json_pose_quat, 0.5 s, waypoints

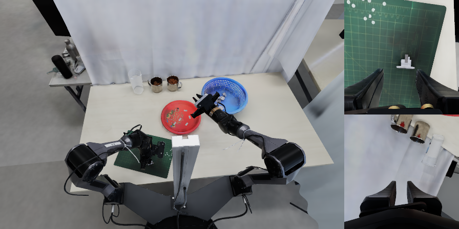R 373 -119 264, 86 43 -29, -51 79 -35, 18. L 152 134 65, -2 -6 -100, -98 22 0, 49. Camera -161 35 972, 53 -3 -85, -6 -100 0
{"right": {"position": [0.373, -0.119, 0.264], "rotation": [0.595, -0.326, 0.734, 0.028], "gripper": 0.018}, "left": {"position": [0.152, 0.134, 0.065], "rotation": [0.027, 0.626, -0.779, 0.019], "gripper": 0.049}}

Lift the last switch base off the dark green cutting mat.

{"right": {"position": [0.371, -0.115, 0.271], "rotation": [0.605, -0.327, 0.725, 0.030], "gripper": 0.019}, "left": {"position": [0.140, 0.144, 0.060], "rotation": [0.022, 0.596, -0.803, 0.011], "gripper": 0.050}}
